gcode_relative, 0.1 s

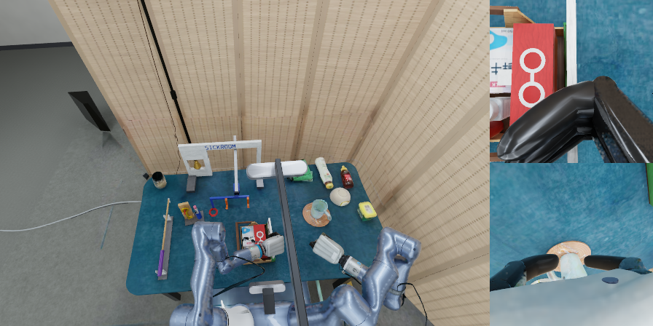R 273 -257 204, 42 0 -91, 44 87 20, 26, tips -6 96 115, -23 115 143, -25 79 89, -39 79 74, -58 82 68. L 333 -59 109, 40 -1 -92, 2 -100 2, 9, tips 1 100 113, 23 109 140, 24 77 86, 39 75 74, 56 75 66. Camera -57 62 1249, 62 -1 -79, -5 -100 -3

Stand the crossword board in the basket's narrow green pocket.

T1 G91 G1 X0.0 Y0.0 Z0.0 A0.0 B0.0 C0.0 S31.7
T1 M100 (thumb) -0.2 -0.5 0.9
T2 G91 G1 X0.0 Y0.0 Z0.0 A0.0 B0.0 C0.0 S16.3
